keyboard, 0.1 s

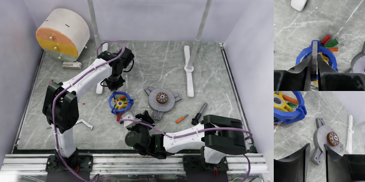R 56 838 372, -17 18 97, 72 -65 25, 27. L -81 819 496, -19 93 32, 86 0 51, 9. Camera 954, 3 86 51, 100 -4 0

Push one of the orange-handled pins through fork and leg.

R> a1 r1 L> x9
